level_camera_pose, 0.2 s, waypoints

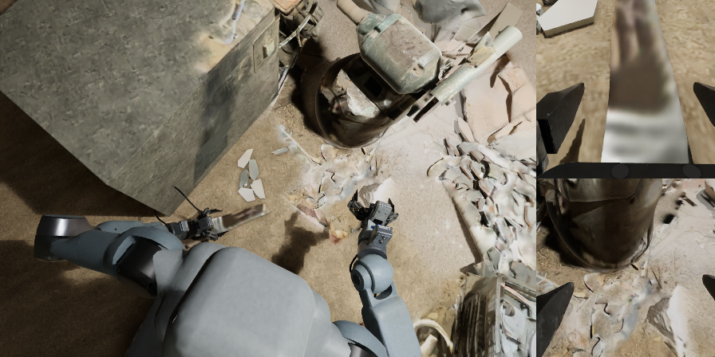R 328 1055 183, 23 57 79, 96 0 -28, 101. L -177 1392 130, 73 63 24, 33 -1 -95, 86. Camera 1428, 0 98 22, 100 0 0
R582764296523557579596500472101 L456848282573563524533499405086

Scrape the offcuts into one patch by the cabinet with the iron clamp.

L453849280572565524532500405087
